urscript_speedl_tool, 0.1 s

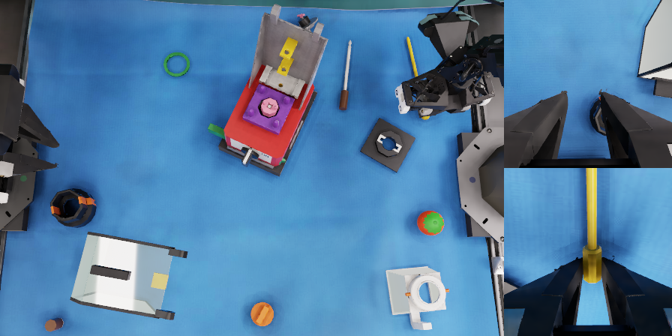R 333 773 285, 1 100 -3, 99 0 11, 11. L -257 563 146, 49 87 -1, 0 -1 -100, 22. Camera 790, 1 97 22, 100 -1 0

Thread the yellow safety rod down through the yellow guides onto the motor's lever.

speedl(in_tool([-0.042, -0.125, -0.053, 0.53, 0.13, 0.26]), a=5) # right
rq_move(255) # right
speedl(in_tool([0.000, 0.000, 0.000, 0.00, 0.00, 0.00]), a=5) # left
rq_move(167) # left
